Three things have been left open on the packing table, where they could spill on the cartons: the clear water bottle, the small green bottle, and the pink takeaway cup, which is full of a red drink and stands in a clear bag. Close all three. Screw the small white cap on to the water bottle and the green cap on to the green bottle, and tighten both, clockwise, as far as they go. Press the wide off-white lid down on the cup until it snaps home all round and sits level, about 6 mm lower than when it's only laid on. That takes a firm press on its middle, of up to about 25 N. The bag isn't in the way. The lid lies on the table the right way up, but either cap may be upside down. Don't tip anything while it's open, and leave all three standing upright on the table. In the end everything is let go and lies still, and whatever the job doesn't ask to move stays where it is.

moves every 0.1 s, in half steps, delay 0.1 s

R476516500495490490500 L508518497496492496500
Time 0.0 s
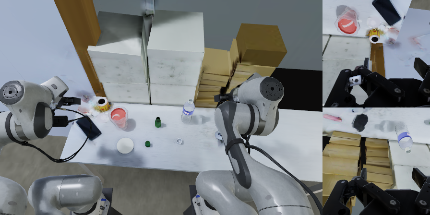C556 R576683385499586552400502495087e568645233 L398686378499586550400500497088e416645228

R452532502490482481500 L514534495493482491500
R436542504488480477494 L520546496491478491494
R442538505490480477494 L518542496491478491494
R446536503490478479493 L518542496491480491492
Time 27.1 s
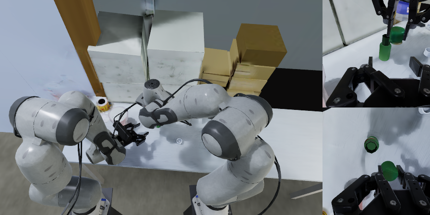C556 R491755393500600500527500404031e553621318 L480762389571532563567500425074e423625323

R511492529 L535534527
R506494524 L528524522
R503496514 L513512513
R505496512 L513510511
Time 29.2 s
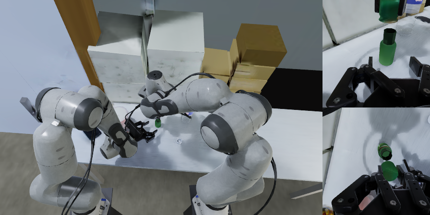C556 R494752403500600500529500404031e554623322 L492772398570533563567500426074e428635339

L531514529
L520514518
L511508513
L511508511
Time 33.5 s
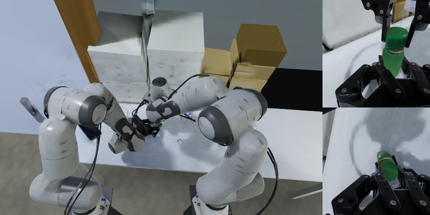C556 R499765404500600501529501404031e554626330 L500776406570533563567500426038e429640345

R500506500
R500506500
R500506500
R500506500
R500506500
R502508500
R502510502
R502510502498532500490
R502510502498568500490
R502508502500580500490
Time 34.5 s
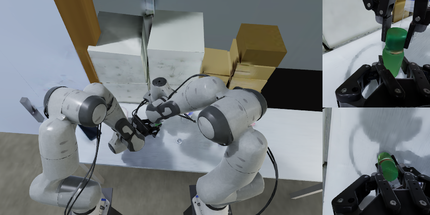C556 R499765404499600500512500401031e553626330 L500776406570533563567500426038e429640345

R500506500500578500490
R500504500500578500490
R502502500500580498490
R502502500500580498490
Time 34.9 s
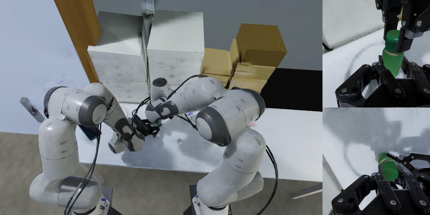C556 R499766404500600500466500406031e552626329 L500776406570533563567500426038e429640345

R500500500500500500490
R500500500500500500490
R500500500498518504490
R500500500500512500490
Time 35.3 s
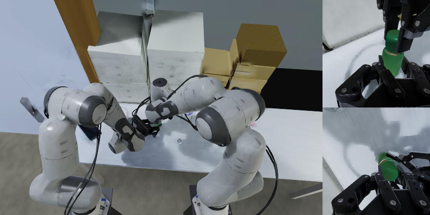C556 R499766404499600500455499411031e552626329 L500776406570533563567500426038e429640345

hold
hold
R500500500498534500490
R500502500498570500490
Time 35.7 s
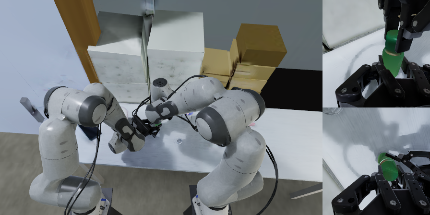C556 R499766404499600500448499414031e552626329 L500776406570533563567500426038e429640345

R500502500498582500490
R500502500500582498490
R502502500498582498490
R500502500498582498490
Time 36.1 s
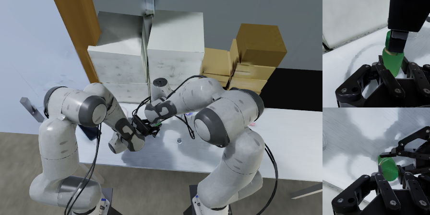C556 R499766405499600500409499458031e551626329 L500776406570533563567500426038e429640345

R502502500498584500490
R500500500500500500490
R500500500500500500490
R502498500498518502490
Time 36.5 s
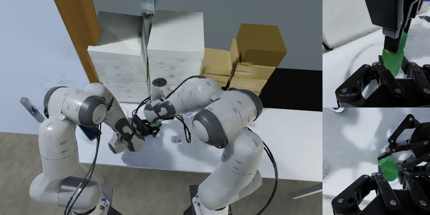C556 R499766405498600499401498489032e550626328 L500776406570533563567500426038e429640345

R500498500500512500490
R500500500500508500490
R500502500500516500490
R500502500500520500490
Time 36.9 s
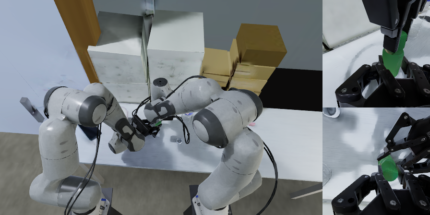C556 R499766405498600499400498499032e550626328 L500776406570533563567500426038e429640345

R500502500500520500490
R500502500500512500490
hold
hold
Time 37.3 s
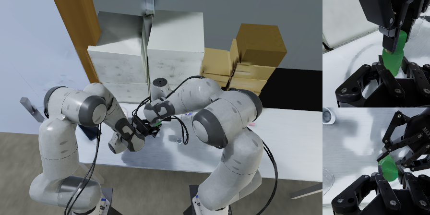C556 R499766405499600500400499507032e549626328 L500776406570533563567500426038e429640345

hold
R502500500500502500524 L500500498500500500524
R502500500500502500524 L500500498500500500524
R502500500500502500524 L500500498500500500524
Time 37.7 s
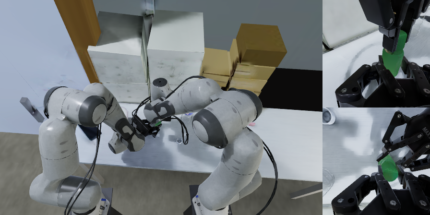C556 R499766405499600499400499509038e549626328 L500777405570534563567500426044e429640345

R498498500500498500517 L502494502502500498518
R496496500500498500509 L500492502502500498509
R498494500 L498494498
R502464500 L485488485e479490494
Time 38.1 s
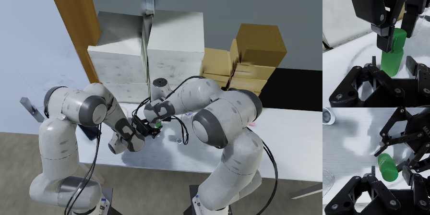C556 R499766405499600500400499508056e550626327 L500776405570533563567500426062e429640345

R502436500 L474482476e475482486
R502426500 L469480473
R518464482 L469478471
R533500469498496500500 L469478463
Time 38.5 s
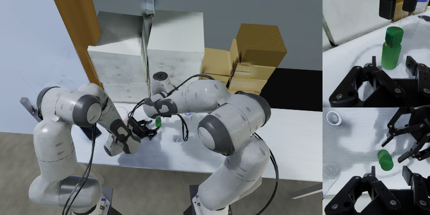C556 R500755405499600500400499508056e552622321 L495774401570533563567500426062e425637342

R539510464 L467454467
R530500473502496500500 L473436472502504498500
R524498476 L484424475
R517504486 L488452481
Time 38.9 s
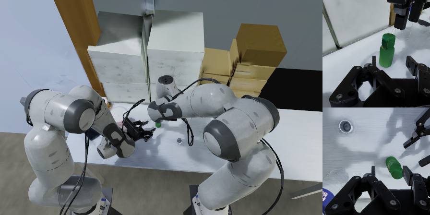C556 R506756398499600499400499506056e555620316 L489765395571532563566500425062e423630332

R519506486 L490454483500504498500
R522508482500496500500 L495444484500508496500
R528510475 L490426483502510496500
R530514473 L497422484503518492500
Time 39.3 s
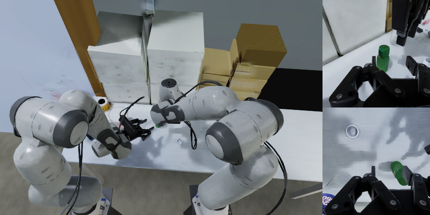C556 R510757395500600499400500504056e556620314 L487754392573531560564500423062e423623319

R530520473500496500500 L509428489503528488500
R522518480 L504450500503522490500
R524518480 L500448498503524490495
R530520473502496500500 L509440487505532486495
